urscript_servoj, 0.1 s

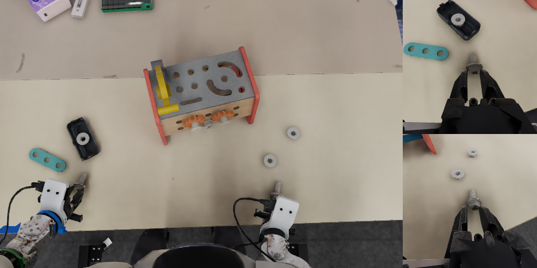R joints 33 -61 31 -52 52 0 -66, 150 -199 23, 73 -24 -65, -31 -95 0, 21. L joints -7 109 -74 -18 -82 -28 -3, 185 293 26, 64 -19 -75, -28 -96 0, 21. Camera 103 -6 847, 26 -1 -97, -2 -100 1
servoj([0.5763, -1.0611, 0.5379, -0.9092, 0.9077, 0.0021, -1.1459]) # right
rq_move(190) # right
servoj([-0.1222, 1.8993, -1.2839, -0.3198, -1.4321, -0.4967, -0.0515]) # left
rq_move(189) # left

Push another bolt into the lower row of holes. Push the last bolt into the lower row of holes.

servoj([0.5550, -1.0915, 0.5059, -0.9338, 0.9698, 0.0171, -1.1639]) # right
rq_move(254) # right
servoj([-0.1245, 1.9876, -1.2850, -0.3882, -1.4713, -0.5040, -0.0705]) # left
rq_move(255) # left
